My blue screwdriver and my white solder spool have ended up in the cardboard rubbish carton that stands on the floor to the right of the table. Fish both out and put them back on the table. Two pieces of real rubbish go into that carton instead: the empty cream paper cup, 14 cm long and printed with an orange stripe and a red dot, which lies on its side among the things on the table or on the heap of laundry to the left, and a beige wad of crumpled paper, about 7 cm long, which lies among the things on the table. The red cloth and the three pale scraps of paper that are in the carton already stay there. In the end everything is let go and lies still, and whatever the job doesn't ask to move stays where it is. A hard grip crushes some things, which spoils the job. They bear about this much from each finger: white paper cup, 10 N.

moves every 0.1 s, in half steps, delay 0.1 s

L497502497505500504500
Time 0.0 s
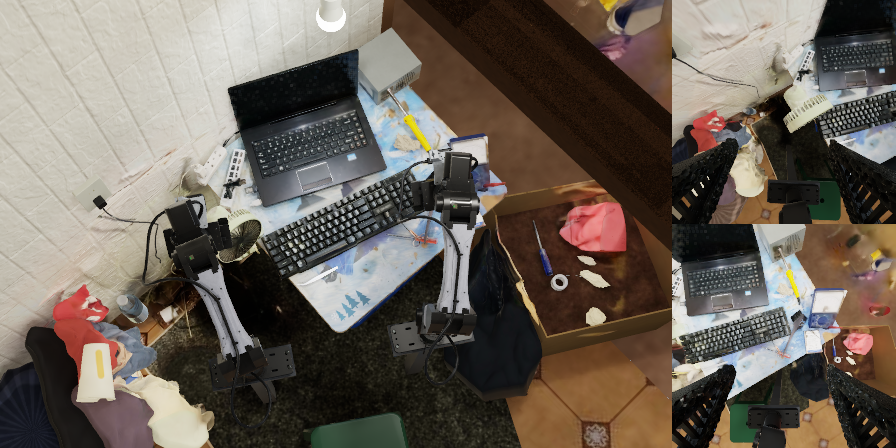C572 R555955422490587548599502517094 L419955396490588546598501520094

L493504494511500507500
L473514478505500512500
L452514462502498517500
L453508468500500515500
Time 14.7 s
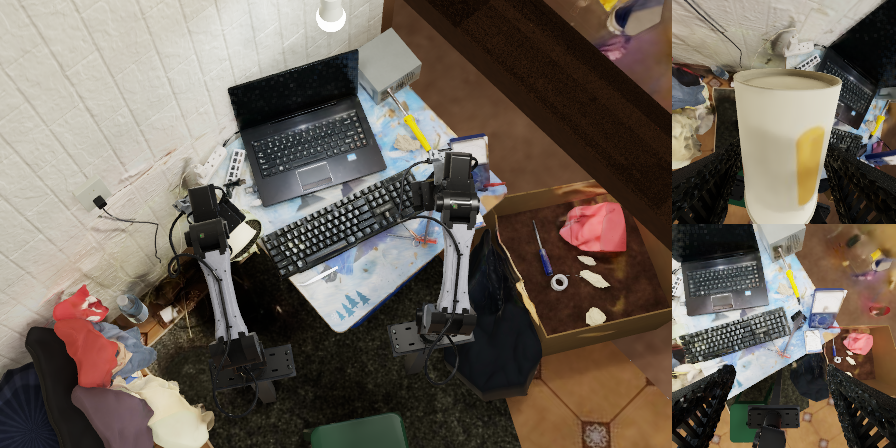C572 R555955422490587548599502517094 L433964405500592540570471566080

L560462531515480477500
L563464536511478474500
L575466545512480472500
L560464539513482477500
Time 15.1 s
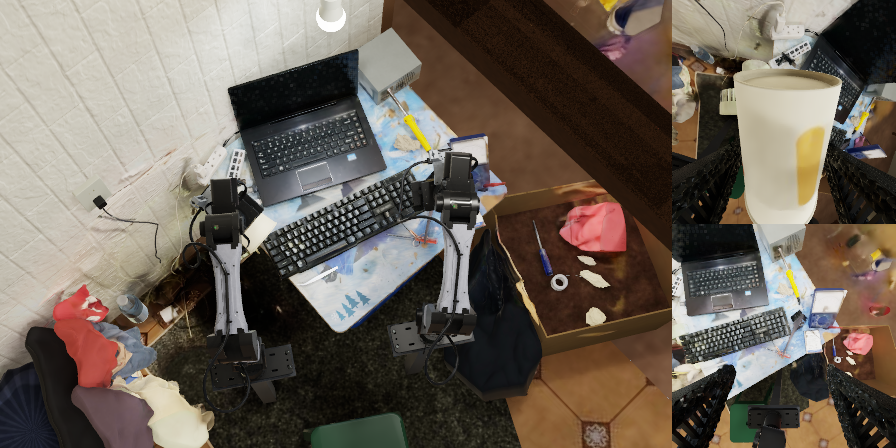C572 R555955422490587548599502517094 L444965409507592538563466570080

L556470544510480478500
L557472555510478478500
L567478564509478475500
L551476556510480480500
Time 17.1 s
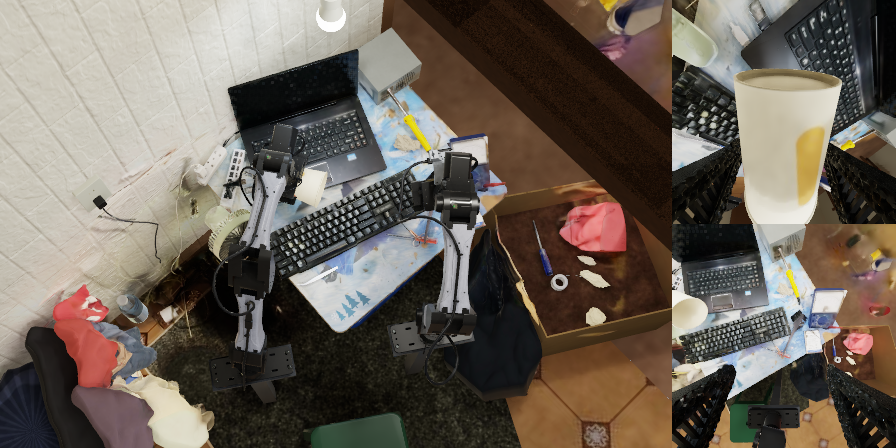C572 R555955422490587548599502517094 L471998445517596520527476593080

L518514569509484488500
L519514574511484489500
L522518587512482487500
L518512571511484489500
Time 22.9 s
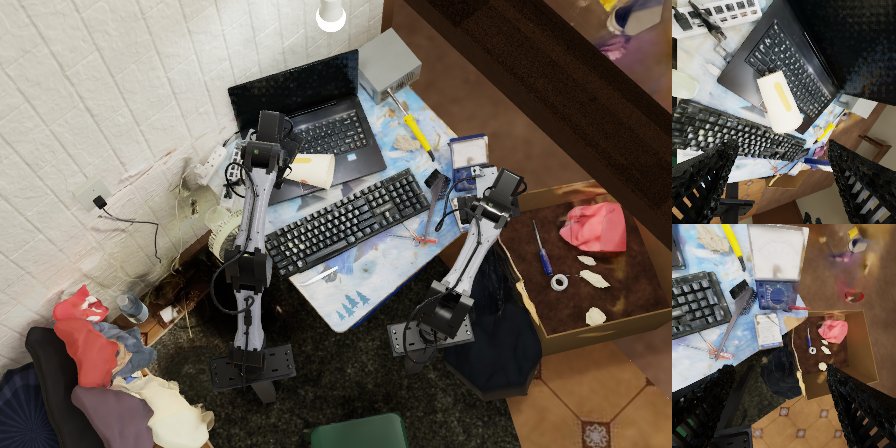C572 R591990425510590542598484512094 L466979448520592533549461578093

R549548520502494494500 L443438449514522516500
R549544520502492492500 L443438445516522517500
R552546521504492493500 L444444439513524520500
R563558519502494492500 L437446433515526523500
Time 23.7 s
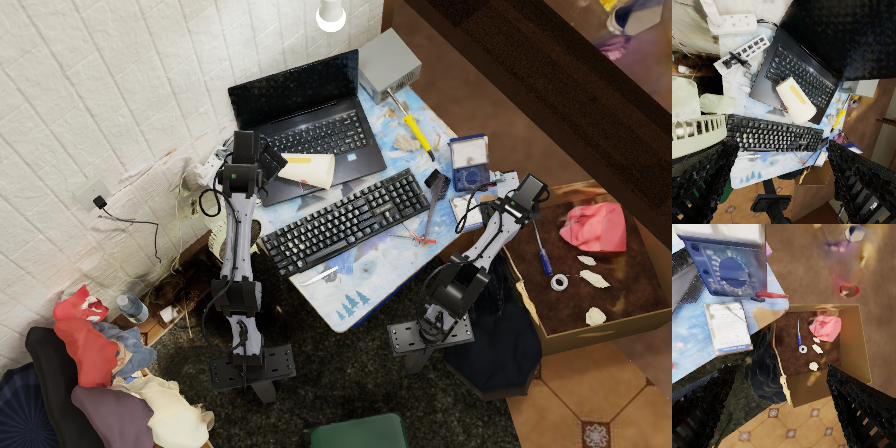C572 R608999427514591539597479513094 L453967434517590540569460561093

R548550515501494496500 L444460445513520522500
R546550515501494496500 L445460443514520525500
R552550516504494495500 L442468439512522526500
R562562517501494496500 L435472428510522530500
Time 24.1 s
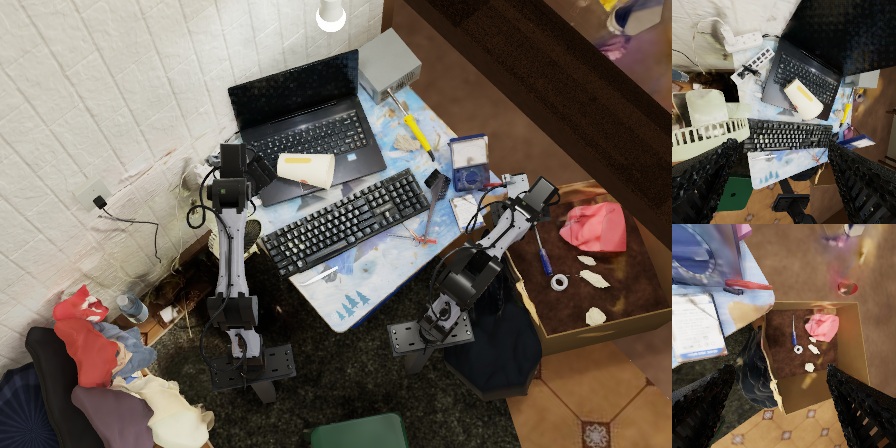C572 R616999428516591537597478514094 L447963427514589543577463551093

R550550514501494496500 L443472443510518525500
R551546518503494497500 L446474441509518527500
R558540524506492493500 L444480439507520529500
R569550527506494493500 L437484429506522531500
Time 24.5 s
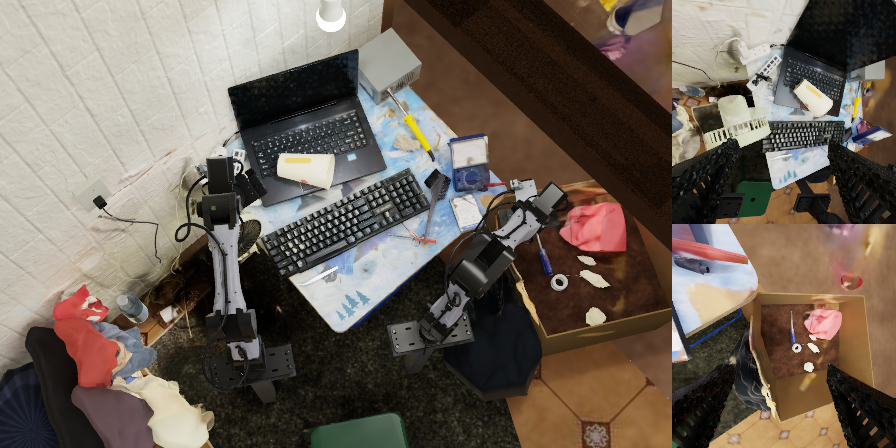C572 R623999428515593534597479514094 L440960419510588546585469543093

R557538526506494493500 L448482440507518527500
R555538526506494493500 L450480439507518529500
R557540526506494493500 L450484439508520531500
R567552527506494493500 L442486432507520533500
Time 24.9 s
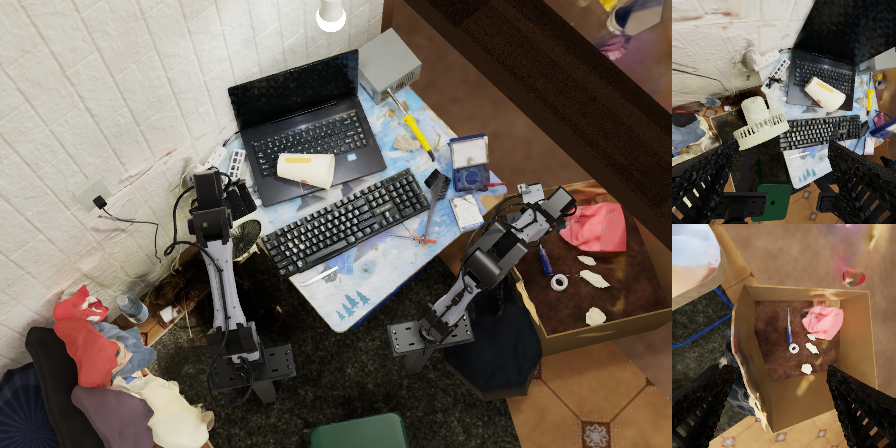C572 R630999428516593533596478515094 L433958412504588548591477534093

R552544521505494495500 L451486445507516529500
R549548520505494495492 L456482450507516529500
R550550522505494495492 L457486451505516528500
R558564524505494495500 L451492443502516530500
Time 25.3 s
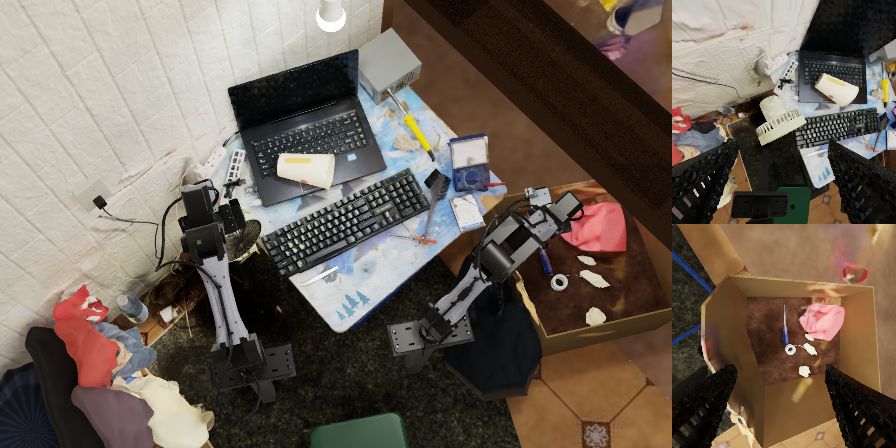C572 R637999429517593532596477516087 L427957405499586550595486527093

R545552517505494497500 L461490454501512525500
R540556513505494497491 L471488461502512523500
R541558516505494497491 L476490466500510521500
R549570520507494496495 L473494463499508520500
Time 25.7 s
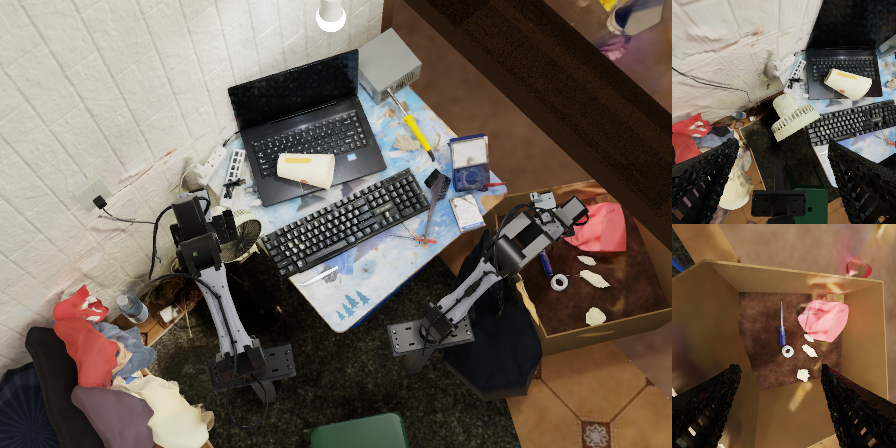C572 R643999429517593531596477517079 L422956400494586551597494522093

R536560514505494497500 L476494466500506516500
R533562509504494499491 L485494471501504513500
R534564511505494497491 L490494476499502510500
R541576516505494497495 L491496481500500508500
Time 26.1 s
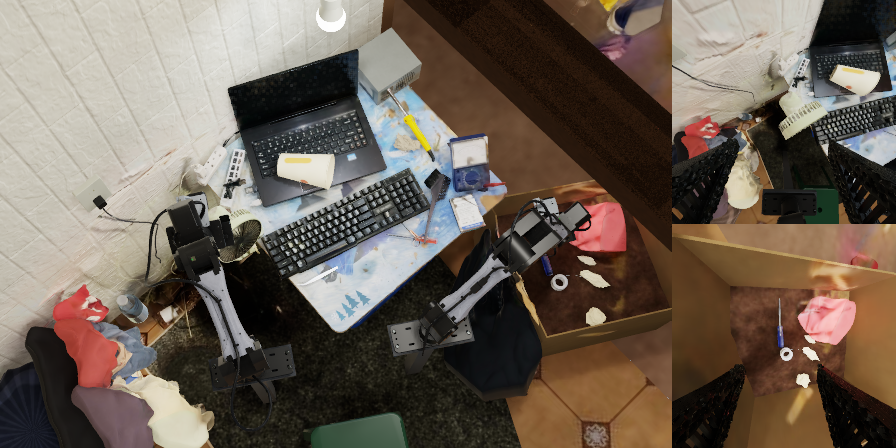C572 R647999429517594531596477517070 L420956398492585551598498519093

R529564508504494499500 L491496481500498508500
R525568507504494501491 L492494483500498506500
R527570507504494499491 L492494483500498506500
R537580510505494497495 L492494483500498506500
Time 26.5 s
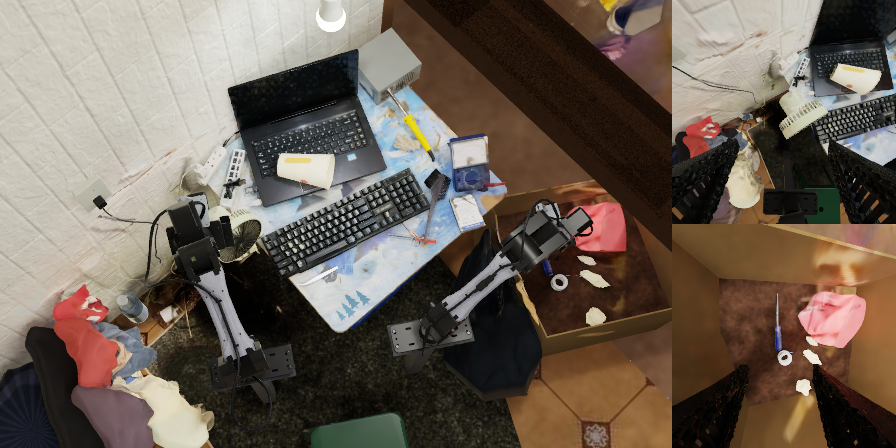C572 R651999429517594531596477518062 L420956398492586551598498519093

R524568504504496501500 L492494483500498506500
R518572503504496501492 L492494483502498507500
R519574505504496501492 L492494485502498507500
R523586508504494499500 L495496488
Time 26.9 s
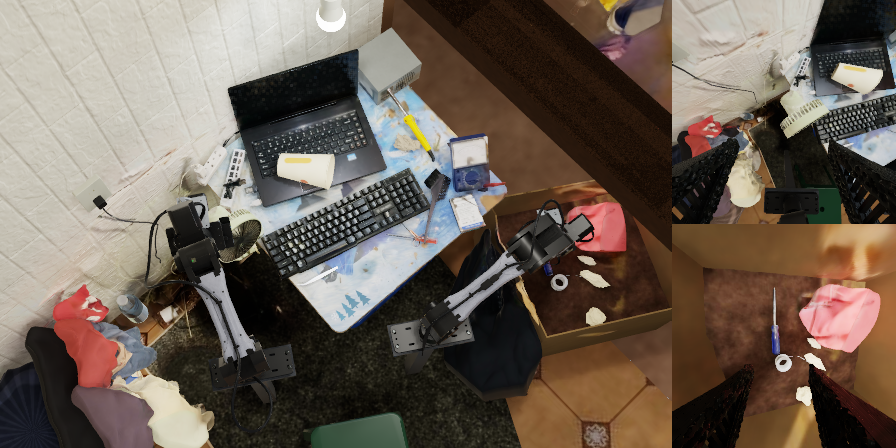C572 R655999429517594531596477518054 L420955397490585551598500519093

R514574504504494501500 L496498493
R504572501503496503500 L495502496
R503564503504496501500 L495500496
R508560508506496500500 L495500496
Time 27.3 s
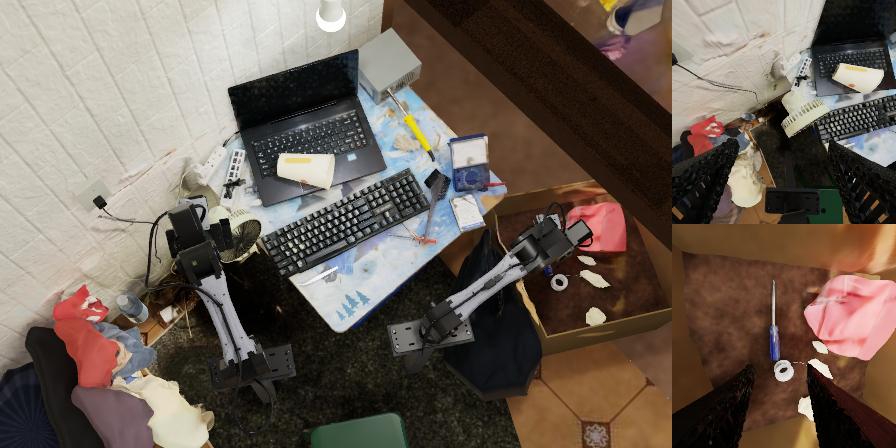C572 R656999428516594530595477519054 L420955397490585551598500519093

R503558505504496501500 L495500496
R501552502 L497500497
R501534502 L495500496
R499530502 L495500496
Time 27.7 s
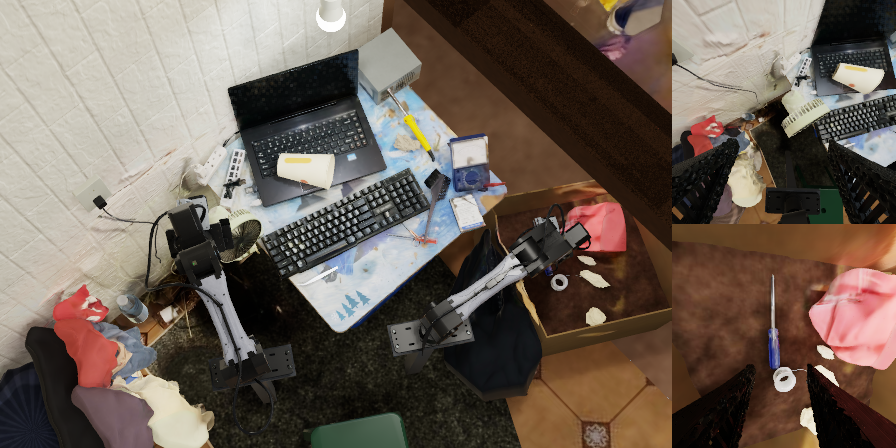C572 R657999429516594530595477519054 L420955396490585551598500519093

R499528502 L497500497
R499532502 L497500497
R496536501 L495500496
R494538498 L497500497
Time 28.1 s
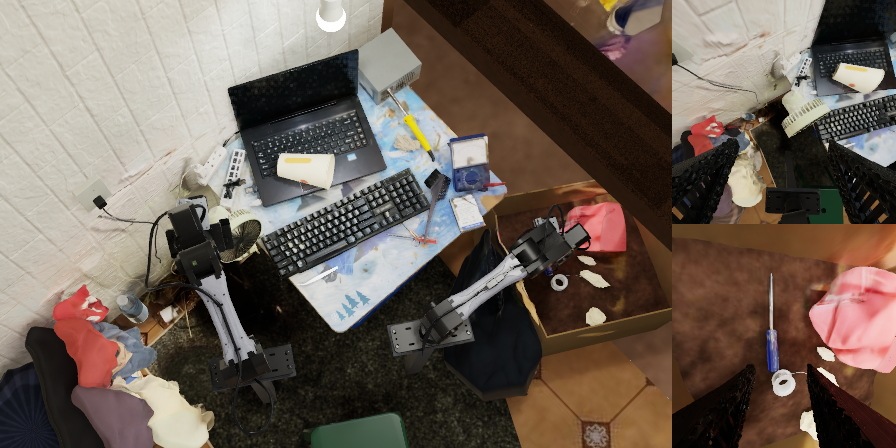C572 R657999429517594531595476519054 L420955396490585551598500519093

R496536499 L497500497
R496530501 L497500497
R496522501 L497500497
R496518501 L497500497
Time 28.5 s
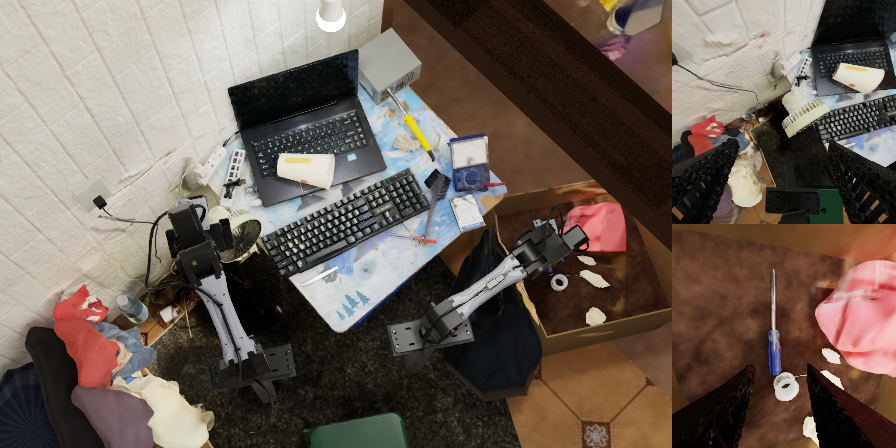C572 R657999429517594531595477519054 L420955396490585551598500519093

R498516501 L497500497
R498516501 L497498497
R496516501 L496496499
R496516499 L496498501
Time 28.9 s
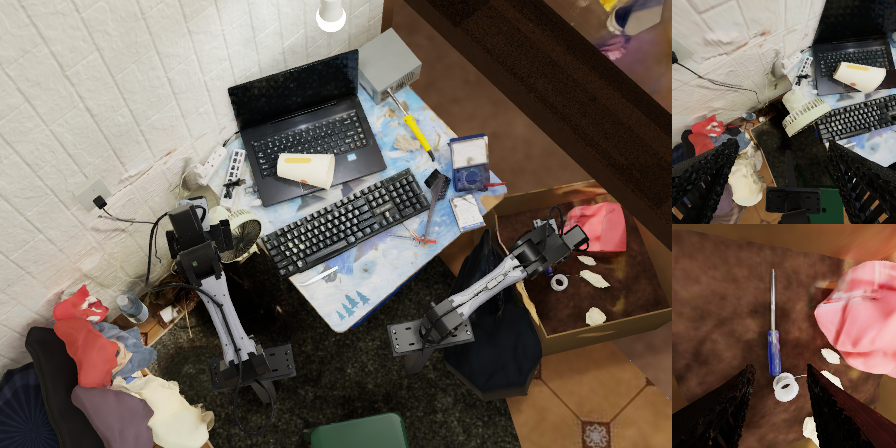C572 R657999429517594531595476519054 L420955396489585551598501520093

R494518498 L498498501
R494518498
R494518498
R494518498
R494518498
R494514498
R496508501
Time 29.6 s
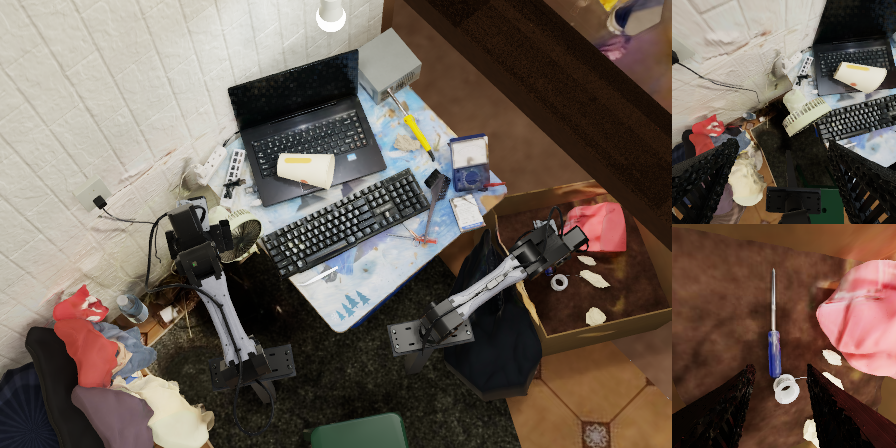C572 R657999429516594531595477520054 L420955396489585551598501520093

hold
R503498505
R501498504
hold
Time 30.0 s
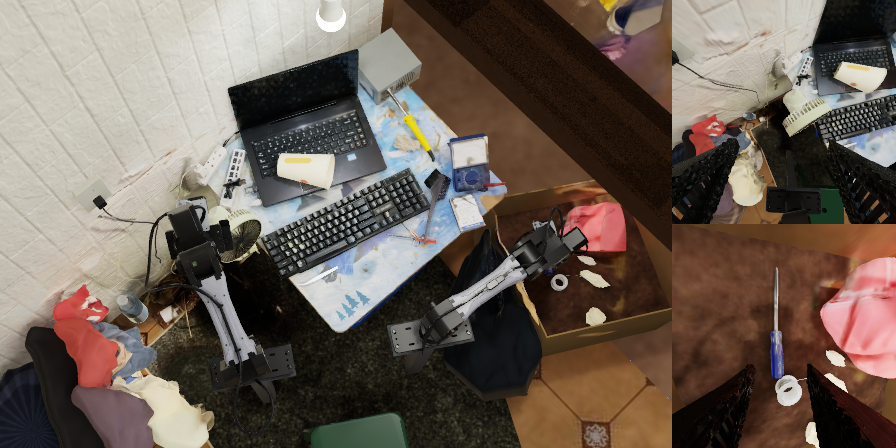C572 R656999429516594532595477520054 L420955396489585551598501520093

hold
R504518499
R510538494
R511558491
R507564483
R500554485
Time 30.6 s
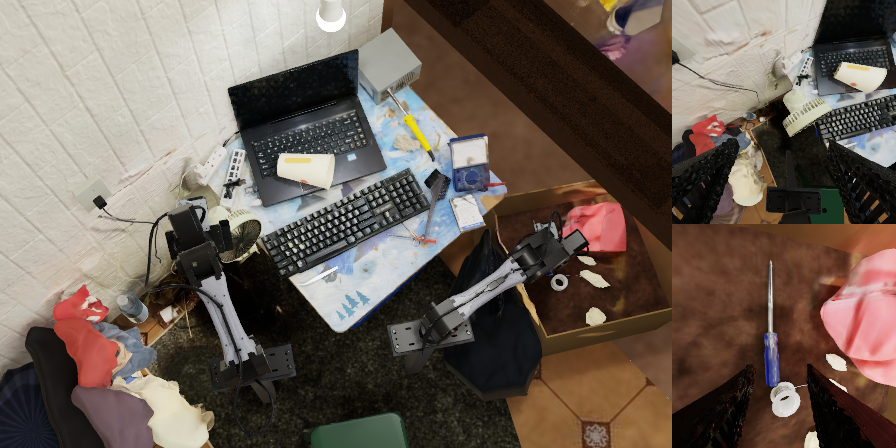C572 R659999428517593533595475520054 L420955396489585551598501520093

R498540491
R497530497
R494526500
R489524495498500506500
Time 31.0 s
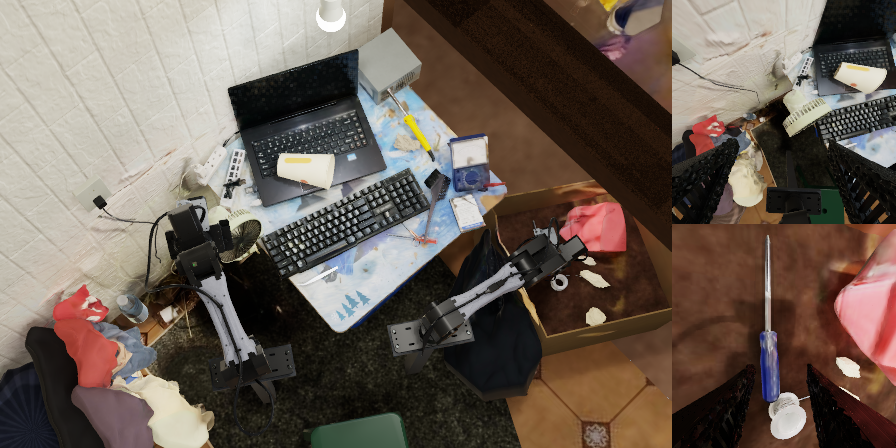C572 R661999428519592534594473519054 L420955396489585551598501520093

R484526491496500507500
R482526491495500509500
R487524494496500507500
R487524494496500507500
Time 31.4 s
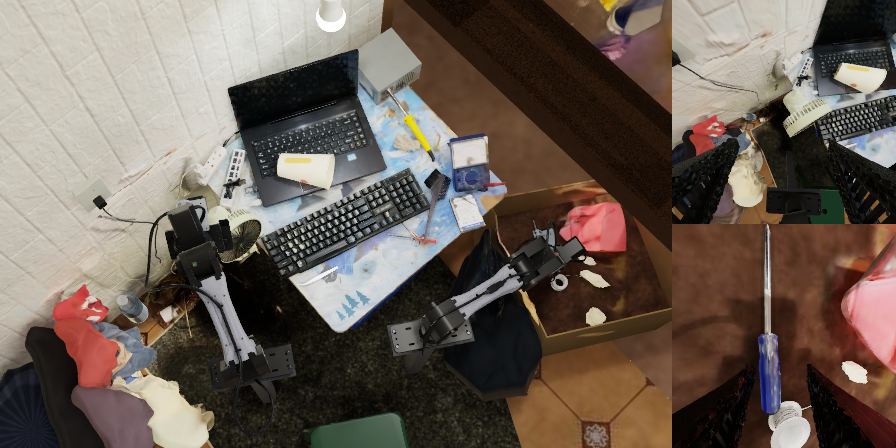C572 R661999428519592534594474519054 L419955396489585552598501520093

R485520494496500507500
R484514491495500509500
R482510491495500509500
R482508491495500509500
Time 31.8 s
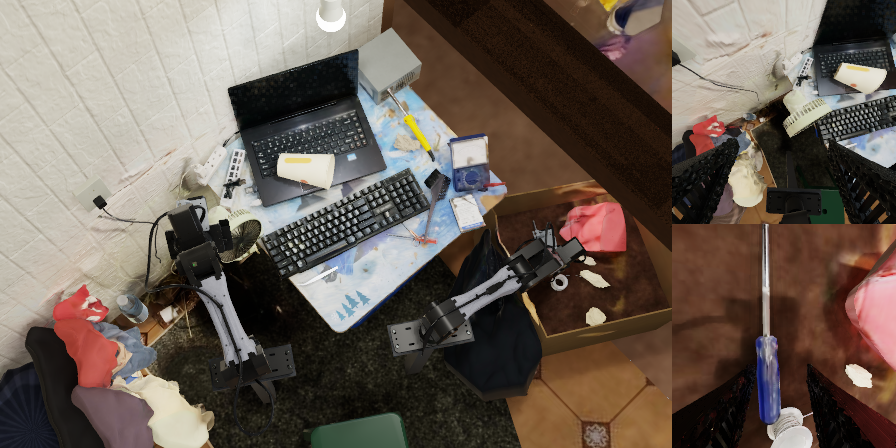C572 R661999429519592534594474519054 L419955396489585552598501520093

R482508491496500507500
R482510491496500507500
R482510491496500507500
R482508491496500507500
R482508491496500507500
R482510491496500507500
R482510491495500509500
R482508491496500507500
R482508491496500507500
R482508491496500507500
R480510488495500509500
R477512487493500511500
R475512485492500512500
R473512484492500512500
R475512485493500511500
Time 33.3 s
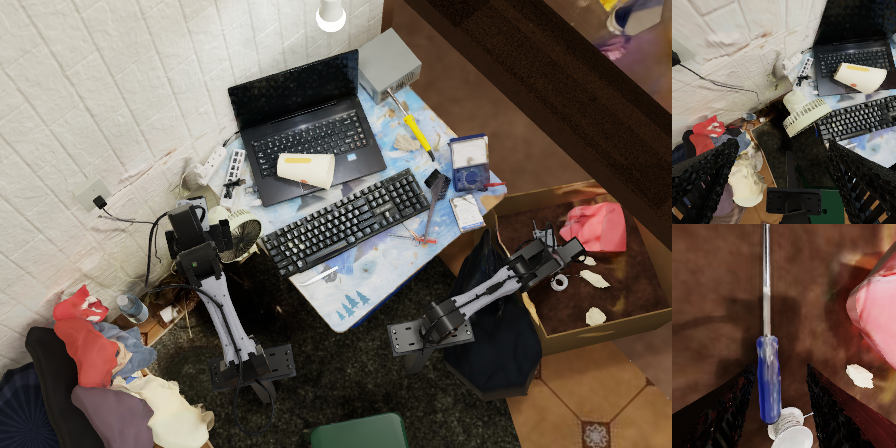C572 R661999428518592534595474520054 L419955396489585552598501520093

R475512485493500511500
R480510488495500509500
R486508492496500505500
R488508492
R488508492
R486508492496500505500
R486508492496500505500
R486508492496500505500
R486508492496500505500
R486508492496500505500
R486508492496500505500
R486508492496500505500
R486508492496500505500
R486508492496500505500
R486508492496500505500
R488506492
R489506493
R487506494
R488506492
R488506492
R488506492
R488508492
R488508492
R489506493
R489506493
R485514494496500505494
R479520492496500505494
R483518493497500503488
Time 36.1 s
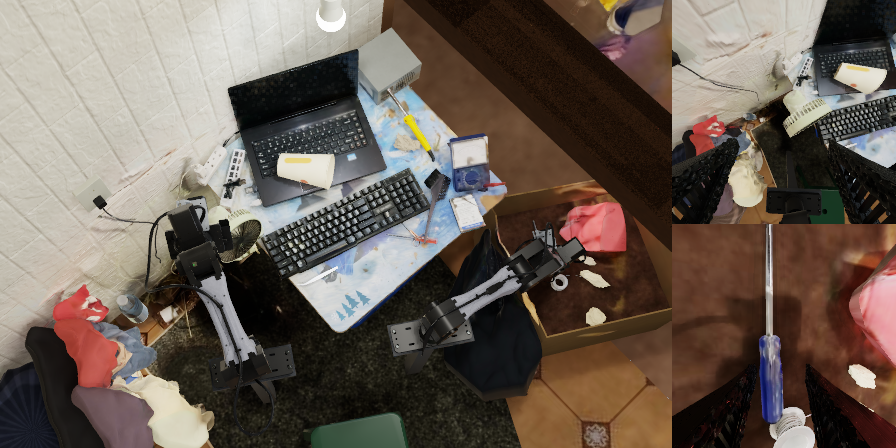C572 R660999428517593534595475520049 L419955396489585552598501520093

R488518492498500501488
R490516491498500501488
R494514492498502499488
R496514493498502499488
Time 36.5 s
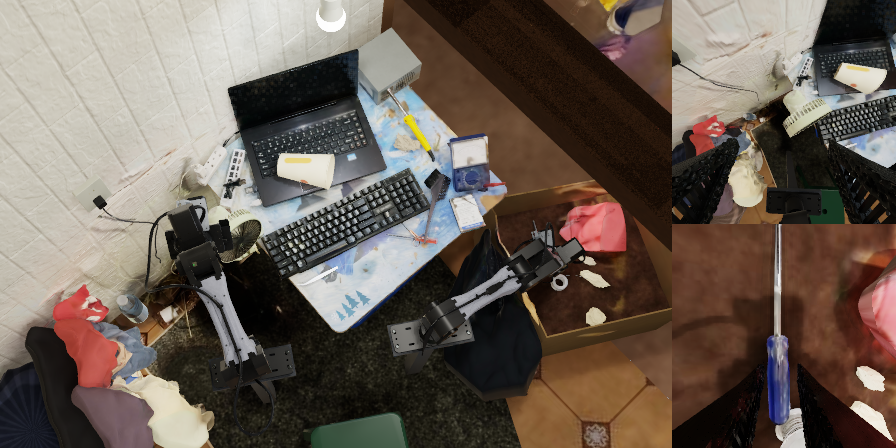C572 R659999428515593534595478520030 L419955396489585552598501520093

R495514495497502497488
R497512495497500497488
R499510496497502497488
R502510494497502497494
